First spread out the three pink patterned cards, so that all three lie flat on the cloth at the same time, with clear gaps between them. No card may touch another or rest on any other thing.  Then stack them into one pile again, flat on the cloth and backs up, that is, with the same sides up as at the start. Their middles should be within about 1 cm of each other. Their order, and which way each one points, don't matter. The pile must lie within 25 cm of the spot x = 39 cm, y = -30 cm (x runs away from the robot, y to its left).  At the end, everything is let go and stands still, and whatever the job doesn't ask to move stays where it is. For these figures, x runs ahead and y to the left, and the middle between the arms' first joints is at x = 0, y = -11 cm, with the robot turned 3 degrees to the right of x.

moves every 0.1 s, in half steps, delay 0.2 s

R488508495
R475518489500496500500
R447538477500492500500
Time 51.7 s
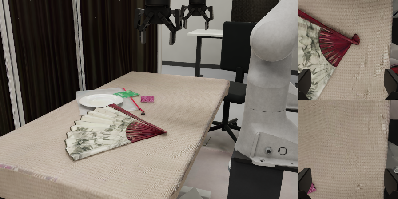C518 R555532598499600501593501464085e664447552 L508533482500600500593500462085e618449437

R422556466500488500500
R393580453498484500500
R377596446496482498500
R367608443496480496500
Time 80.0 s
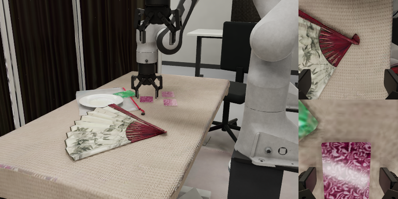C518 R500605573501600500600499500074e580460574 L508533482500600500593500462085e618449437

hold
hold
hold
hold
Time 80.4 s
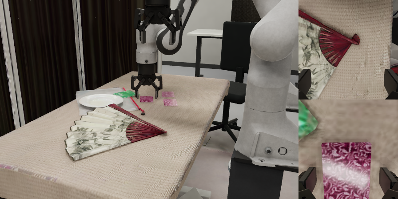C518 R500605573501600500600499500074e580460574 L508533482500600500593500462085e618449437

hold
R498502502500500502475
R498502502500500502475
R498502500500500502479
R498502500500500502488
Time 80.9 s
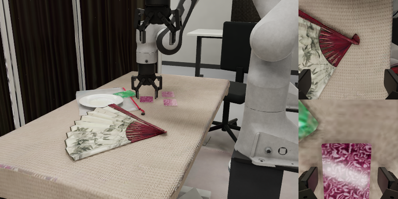C518 R500605574501600500600499500061e580460574 L508533482500600500593500462085e618449437

R502488498
R502472498
R525454489
R549436479
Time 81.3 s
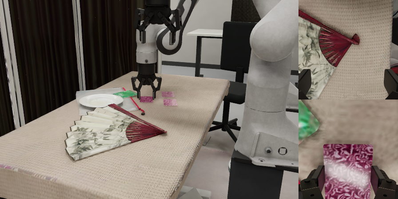C518 R499605574500600500600500500053e581459574 L508533482500600500593500462085e618449437

R590440467
R626448457
R636464455
R632478457
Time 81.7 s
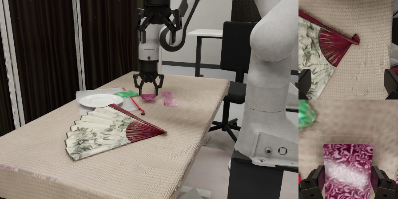C518 R505600570500600500600500503053e586456572 L508533482500600500593500462085e618449437

R608492466500508502490
R587502473500508502490
R557508481502508502490
R537512486502508502490
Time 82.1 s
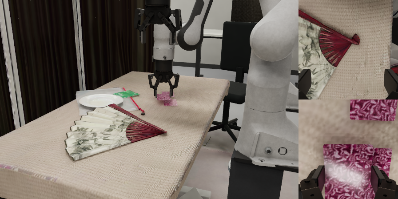C518 R521600565501600500600499504053e593451570 L508533482500600500593500462085e618449437

R522512491502508502490
R512512497502506502490
R508508502502506500490
R506506502502506500490
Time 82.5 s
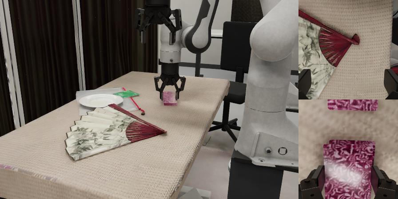C518 R525603563500600499600500503053e594450569 L508533482500600500593500462085e618449437

R504504502502506500490
R504502500502506500490
R504500500502506500490
R504500500502506500490
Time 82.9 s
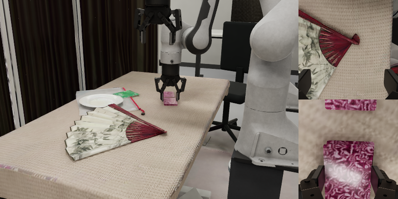C518 R525603563500600499600500503053e593450569 L508533482500600500593500462085e618449437

hold
hold
hold
R502498502500502502521
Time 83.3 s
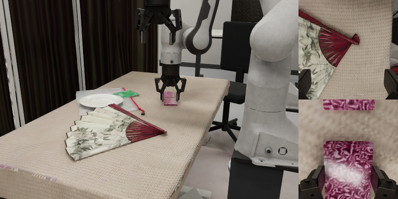C518 R525603563501600500600499501053e593451569 L508533482500600500593500462085e618449437

R502498502500500502521
R502498504500500500520
R502498502500500500511
R500482502
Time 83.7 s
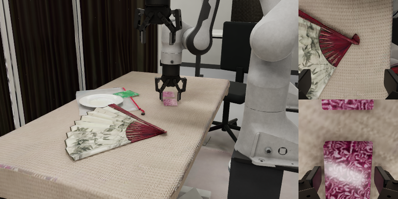C518 R526604563500600500600500500072e593450569 L508533482500600500593500462085e618449437

R500466504
R500456536
R503448566
R507456604
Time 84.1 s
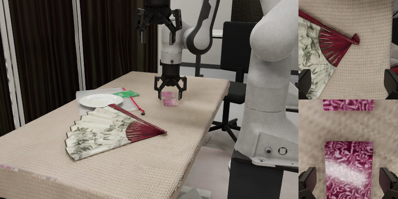C518 R524602564499600500600501500074e595450569 L508533482500600500593500462085e618449437

R511468630
R513486630498496494500
R512502618498496494500
R508518584498496494500
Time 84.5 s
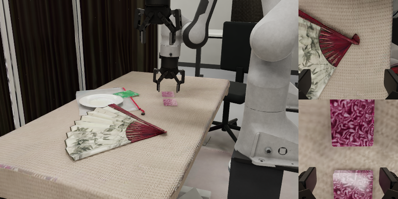C518 R524597581497600501600503499074e598448572 L508533482500600500593500462085e618449437

R501530556496496494500
R495540526496494494500
R491544513496494496500
R488542507496494498500
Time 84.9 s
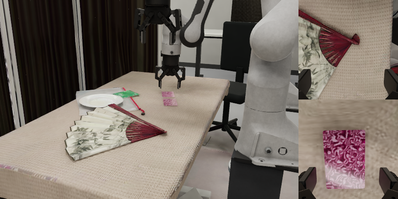C518 R527599592499600502600501498074e598449576 L508533482500600500593500462085e618449437

R488538507
R488526507
R488518509
R488510509
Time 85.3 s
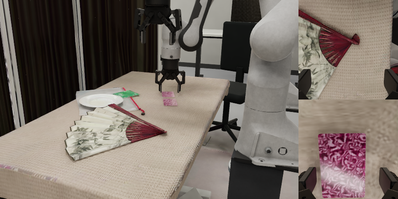C518 R527604592500600501600500499074e594451577 L508533482500600500593500462085e618449437

R488508509
R488506507
R490506507
R492506506
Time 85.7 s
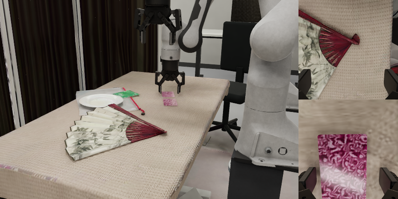C518 R526604592500600501600500499074e593452578 L508533482500600500593500462085e618449437

R494506504
R496504502
hold
R500500496
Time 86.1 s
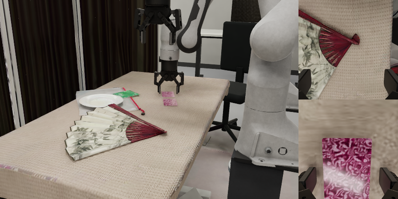C518 R525605593500600501600500501074e592452579 L508533482500600500593500462085e618449437

R502498494
R502498494
R502498496
R502498496
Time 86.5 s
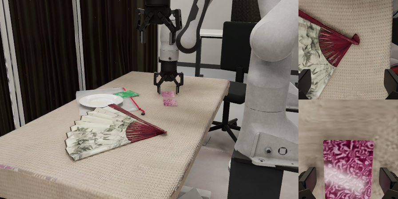C518 R525606593500600500600500501074e592453579 L508533482500600500593500462085e618449437

hold
hold
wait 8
R502498500500500500475
R502498502500500500475
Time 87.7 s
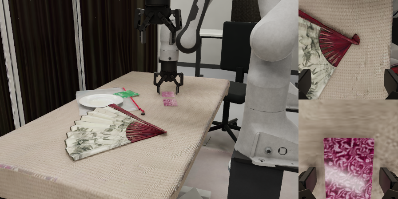C518 R525606593500600500600500501074e592452579 L508533482500600500593500462085e618449437

R502498502500500500479
R500498502500500500488
R498488500
R498472498
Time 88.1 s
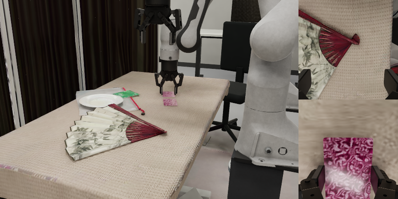C518 R525605593500600500600500501053e593452578 L508533482500600500593500462085e618449437

R498454470
R501438442
R505444404
R510456375
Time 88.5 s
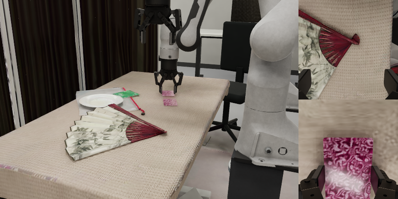C518 R524601589499600499600501502053e595450576 L508533482500600500593500462085e618449437

R513474367
R515490373502506498490
R515502403502506496490
R510510429504506498490
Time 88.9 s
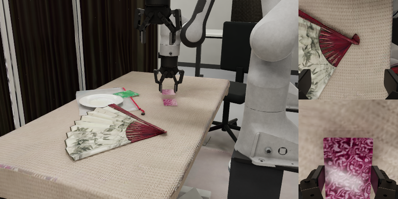C518 R524597572499600499600501503053e598448571 L508533482500600500593500462085e618449437

R506518460504506498490
R503526476
R499530490
R496532496
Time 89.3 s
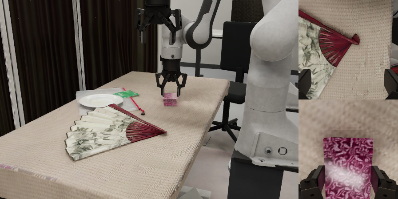C518 R526599562501600499600499502053e598448568 L508533482500600500593500462085e618449437

R492526498
R490518501
R488512501
R486508499
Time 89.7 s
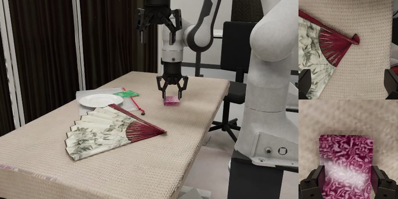C518 R527601562502600499600498501053e596449568 L508533482500600500593500462085e618449437

R486508499
R486508499
R488508499
R490506499
